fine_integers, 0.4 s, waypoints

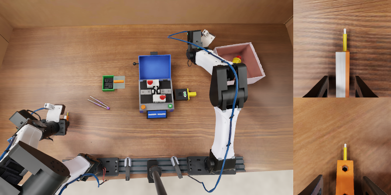R 585 -279 15, 56 -50 -66, -66 -75 1, 45. L 188 412 16, 33 -3 -94, -6 -100 1, 30. Camera 63 31 787, 31 -1 -95, -1 -100 0
58535,-27869,1453,24508,-9151,11055,4451,18792,41165,1608,30736,-845,5305,3045

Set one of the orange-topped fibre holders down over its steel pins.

58583,-27843,1494,24527,-9145,11042,1156,18777,41142,1600,30723,-841,5288,3058
